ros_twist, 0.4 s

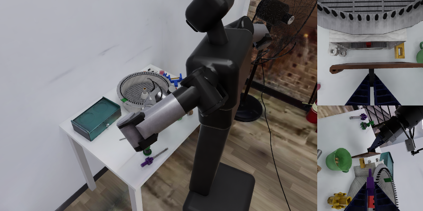R 175 -153 142, 32 89 -32, 42 17 89, 12. L 257 51 74, 34 -37 -87, -73 -68 0, 8. Camera -151 858 1044, 31 -65 -70, -90 -44 1

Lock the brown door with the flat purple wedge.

right_twist: {linear: {x: -0.001, y: -0.001, z: -0.002}, angular: {x: 0.00, y: 0.00, z: 0.01}}
right_gripper: {position: 0.000}
left_twist: {linear: {x: 0.000, y: -0.001, z: -0.005}, angular: {x: 0.00, y: 0.00, z: 0.00}}
left_gripper: {position: 0.000}
